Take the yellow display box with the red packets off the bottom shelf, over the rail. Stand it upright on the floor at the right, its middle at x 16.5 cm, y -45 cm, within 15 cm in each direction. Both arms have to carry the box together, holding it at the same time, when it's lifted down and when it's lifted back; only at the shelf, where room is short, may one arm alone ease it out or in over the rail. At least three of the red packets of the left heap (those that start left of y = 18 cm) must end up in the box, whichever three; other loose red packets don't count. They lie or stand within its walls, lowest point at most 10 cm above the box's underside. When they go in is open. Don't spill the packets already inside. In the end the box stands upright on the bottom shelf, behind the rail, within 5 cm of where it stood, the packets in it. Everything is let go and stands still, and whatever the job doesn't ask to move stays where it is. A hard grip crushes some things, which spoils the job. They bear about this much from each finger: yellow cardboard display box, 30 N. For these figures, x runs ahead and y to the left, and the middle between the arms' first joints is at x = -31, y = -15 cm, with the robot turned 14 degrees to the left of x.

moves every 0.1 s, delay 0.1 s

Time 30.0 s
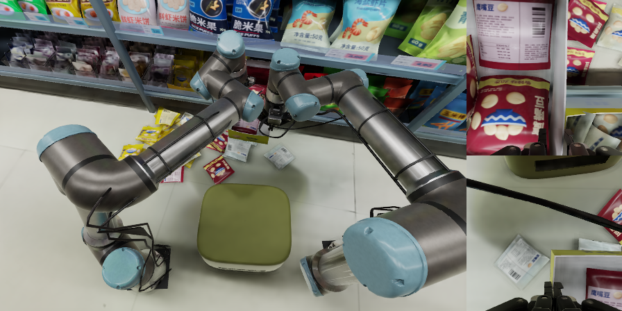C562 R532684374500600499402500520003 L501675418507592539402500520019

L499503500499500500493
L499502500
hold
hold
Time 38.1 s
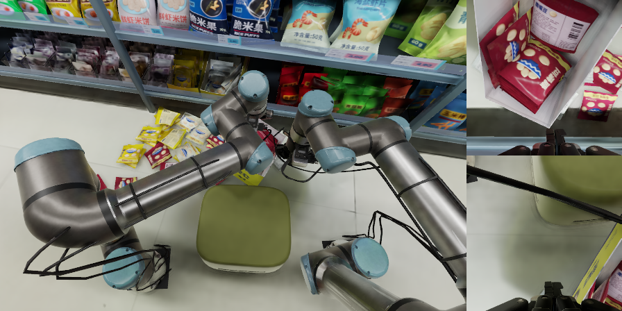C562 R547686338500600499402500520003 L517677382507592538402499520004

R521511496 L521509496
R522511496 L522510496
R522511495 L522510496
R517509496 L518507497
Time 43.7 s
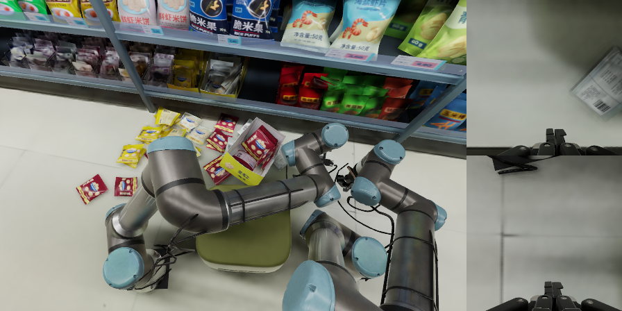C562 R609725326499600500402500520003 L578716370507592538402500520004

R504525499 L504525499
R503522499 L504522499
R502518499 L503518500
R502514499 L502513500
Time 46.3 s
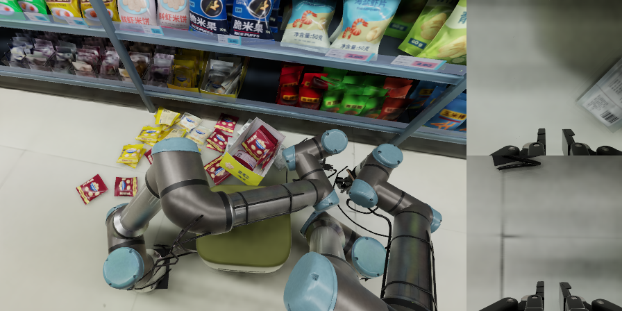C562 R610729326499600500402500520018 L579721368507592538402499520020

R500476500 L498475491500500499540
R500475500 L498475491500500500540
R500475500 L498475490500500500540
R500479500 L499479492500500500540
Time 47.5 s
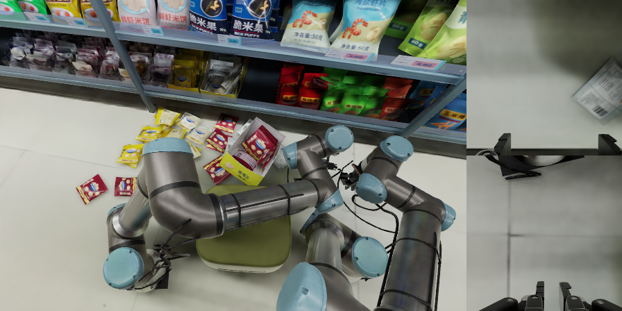C562 R610718326500600500402500520018 L578711364507592538402500520088

hold
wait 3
R502495503
R507479512502500498500
R513455525503500496500
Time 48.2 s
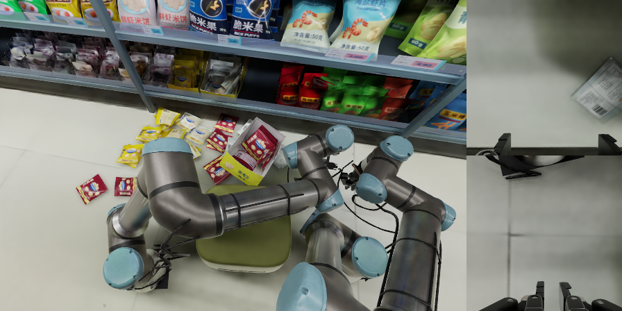C562 R610718326500600500402500520018 L578711364507592538402500520088

R520426539506499494500
R524398552508499492500
R524375560510499490500
R518398548508499492500
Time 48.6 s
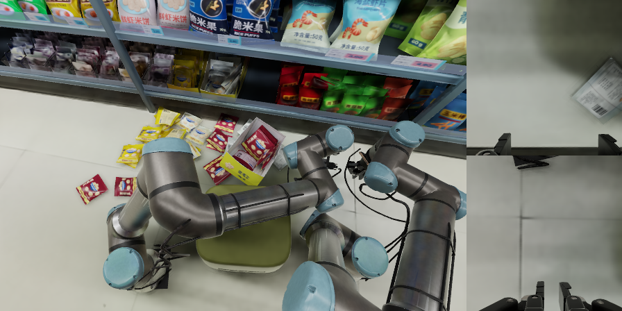C562 R615703335504600504402503519018 L578711364507592538402500520088

R515388549509499492500
R511383547510499492500
R508406536508499494500
R505401536509499494500
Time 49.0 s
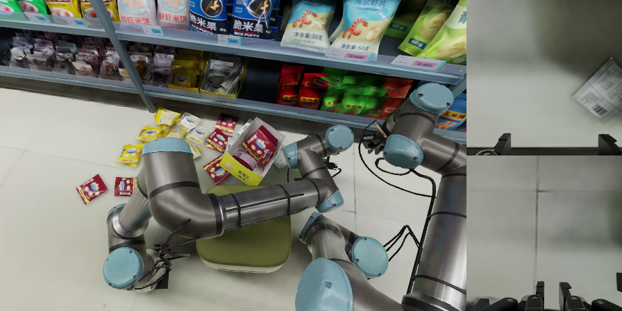C562 R619676347511599512402509519018 L578711364507592538402500520088

R502404532509500494500
R500409528508500495500
R499425522507500496500
R499449514505500497500
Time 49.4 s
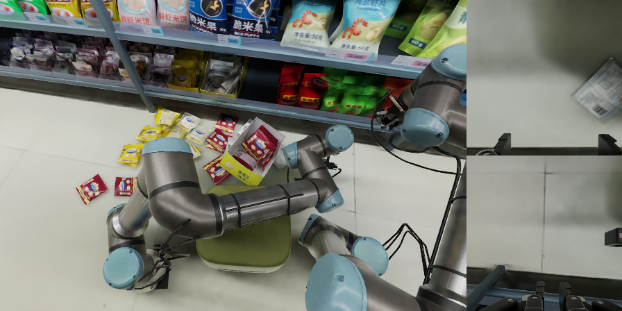C562 R620653355516597519403512519018 L578711364507592538402500520088

R499469508503500498500
R499484504
R500492502
R500496501
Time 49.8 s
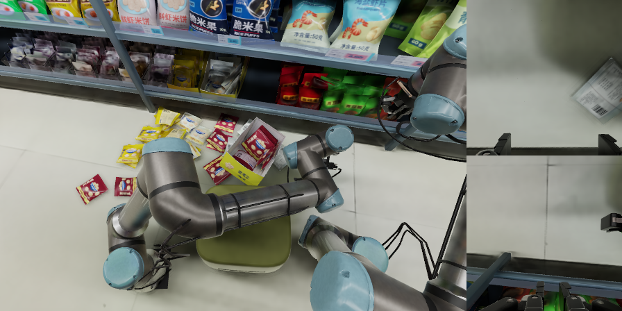C562 R620643358518596522403514520018 L578711364507592538402500520088

hold
hold
hold
hold
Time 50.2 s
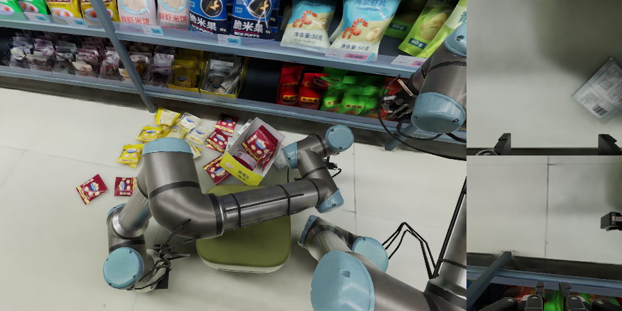C562 R620642358518596523403514520018 L578711364507592538402500520088

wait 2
L499494500
L498488500500501501500
L497482499
L497476499500503501500
L497473499500503501500
L497474499500503502500
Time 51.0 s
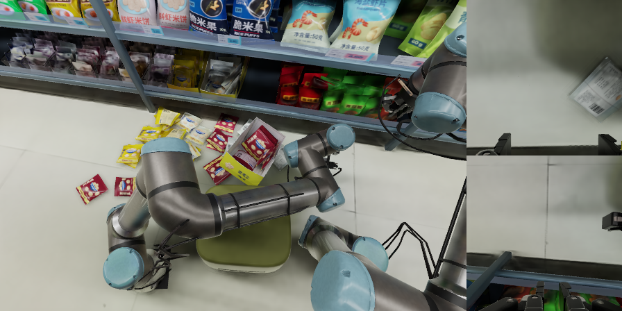C562 R620642358518596523403514520018 L577708364507592538402498521088

L495474500500503502500
L494474500500503502500
L492474500500503502500
L491474501499503502500
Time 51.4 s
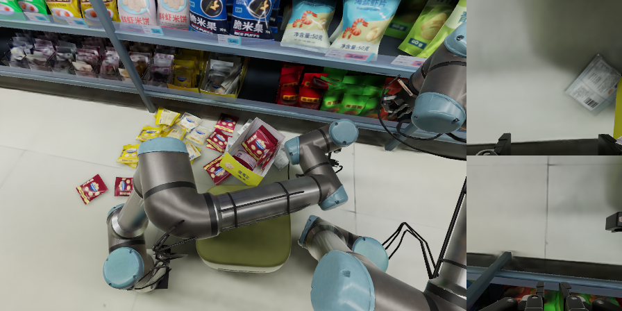C562 R620642358518596522403514520018 L576703364506593537403496524088

L490473501499503502500
L491476501
R495501497499500501500 L490478501
R489502494498501502500 L488481502500502501500
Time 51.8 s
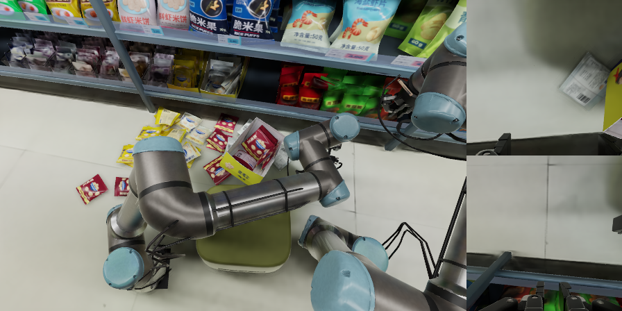C562 R620642358518596522403514520018 L574698364505593537404494526088

R484504491497501503500 L486482502
R481504488497502504500 L485483502500502501500
R479504488497502504500 L484485502
R479504487497502504500 L483485502500502502500
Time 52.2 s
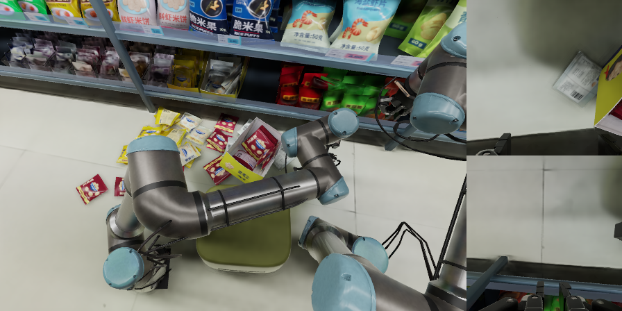C562 R617643356516597520403512520018 L571694364504593536404494527088

R478504487497502504500 L483485502
R481503489497502504500 L485487502500502502500
R481503489497502504500 L485489503
R481504489497502504500 L485490503500502501500
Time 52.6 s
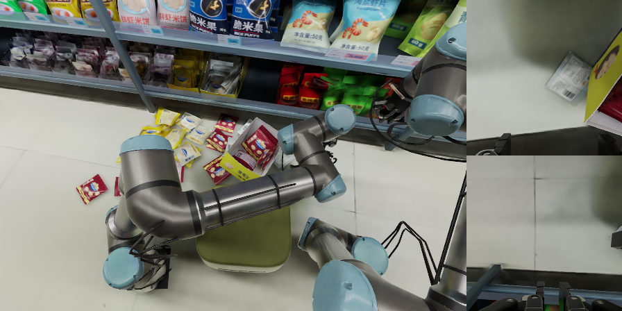C562 R612644353513597518403509522018 L568691365503593536405492529088

R480504489497502504500 L483490503500502501500
R479504489497502504500 L482490503500502501500
R478504488497502504500 L482490503499503502500
R478505488496502504500 L482491503499503502500
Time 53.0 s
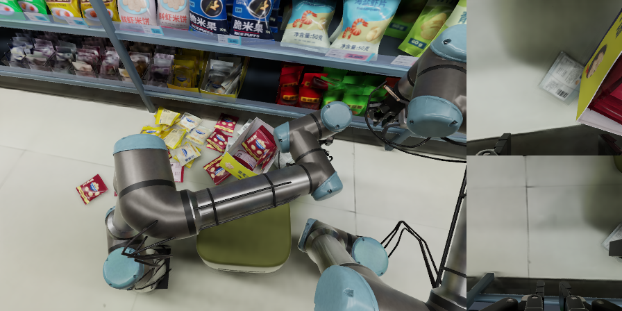C562 R607646351510598515403507523018 L564689365503593536405491531088

R478505488496502504500 L482491503499502502500
R481504490497502503500 L484492502
R481504491497502503500 L484492502500502501500
R481505491497502503500 L484492502
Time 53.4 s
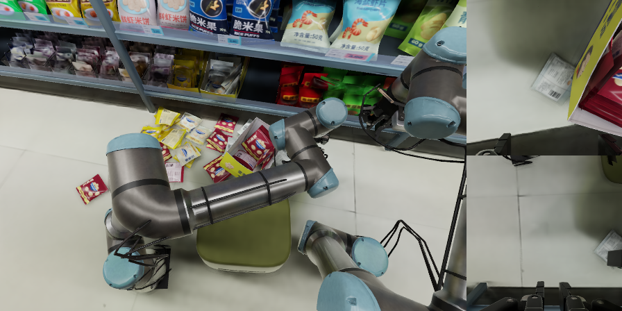C562 R602647348508599512403504525018 L560688366502594535406489532088

R479506491497502504500 L483492503500502501500
R478507491497502504500 L482492503
R477507491496502504500 L481492504500502501500
R477508490496502504500 L481493503500502502500
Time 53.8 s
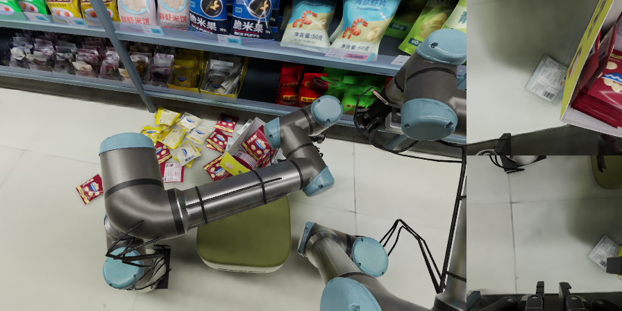C562 R597648346505599510403502526018 L556687367501594535407489534088

R477508490496502504500 L481493503500502502500
R481507492497502504500 L484494503
R481507493497502504500 L483494503500502501500
R481508493497502504500 L483494503
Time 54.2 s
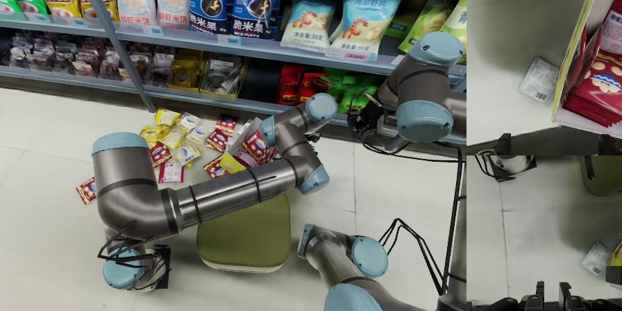C562 R592650344502600507404500528018 L552685367500594535407487535088

R479508493497502504500 L482494503500502501500
R478509493496502504500 L482493503500502501500
R477509493496502504500 L481493504500503502500
R477509493496502504500 L481493504500503502500
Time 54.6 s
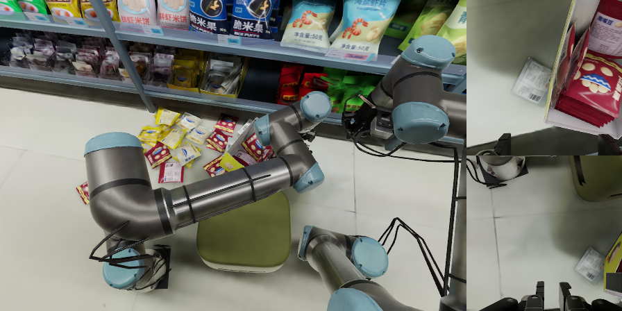C562 R588651343499600505404497529018 L548685368500594535408486537088

R477510493496503504500 L481494504499502502500
R481508494497502504500 L484494503
R481509494497502504500 L483495503499502501500
R480509494497502504500 L483495503
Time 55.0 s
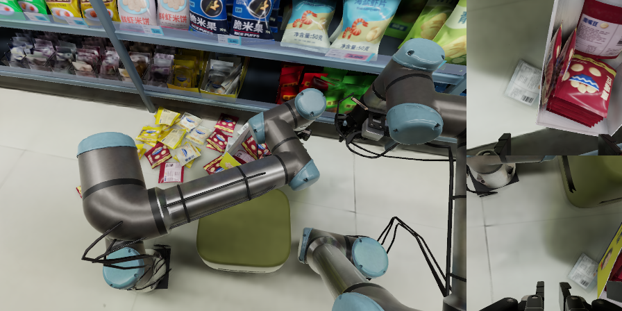C562 R582653341495600502405495531018 L544683369499594534409485539088

R479509494496502504500 L482495503500502501500
R478510494496502504500 L481495503
R477510494496502504500 L481495504500502501500
R477510494496502504500 L481495504500502502500
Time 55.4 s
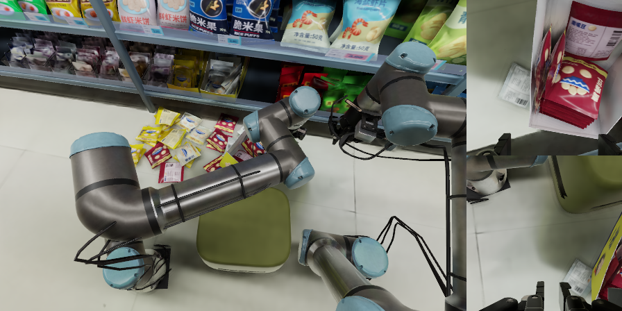C562 R577655340492600500406492533018 L540683369498594534410484540088

R477510494496502504500 L481495504
R481509495497502503500 L484495503
R481509495497502504500 L483496503500502501500
R480509495497502504500 L482496504500502501500
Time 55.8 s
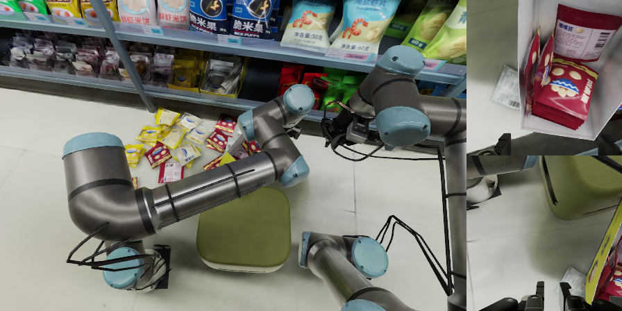C562 R572658339489599497407490535018 L536682370497594534411483542088

R479510495496502504500 L481497504500503501500
R478510495496502504500 L480497504
R478510495496502504500 L480497504500502502500
R477510495496502504500 L480497504500502502500
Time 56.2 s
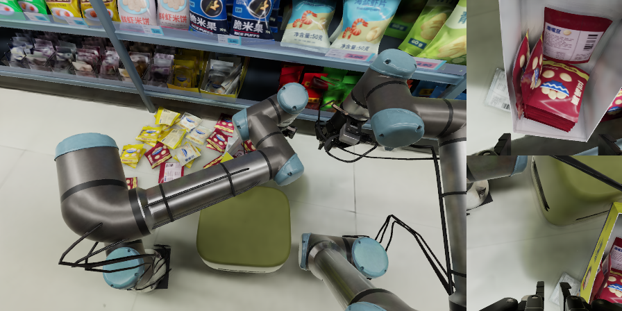C562 R567660338485599495408488537018 L531682371497594534412482543088

R477511495496502504500 L480496505
R481509496497502503500 L482497504500502501500
R481509496497502503500 L482497504500502501500
R481510496497502504500 L482498504
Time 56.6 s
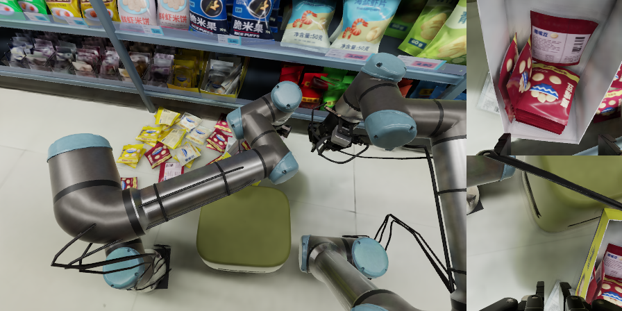C562 R562662337482598492409486538018 L527682372496594533413480545088

R479510496497502504500 L482498504500502501500
R478511497497502504500 L482498504500502501500
R478511497496502504500 L481498504500502502500
R477512497496502504500 L481498504500502502500
